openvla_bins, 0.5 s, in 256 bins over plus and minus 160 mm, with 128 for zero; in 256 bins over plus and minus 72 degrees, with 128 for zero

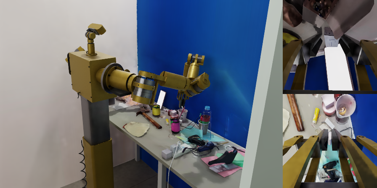R 293 85 1860, -6 85 52, 96 -9 25, 8. L 94 110 2221, 58 76 30, -5 -34 94, 42. Camera 890, 0 -94 -34

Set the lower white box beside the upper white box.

128 128 128 128 128 128 0 153 73 61 129 123 124 142
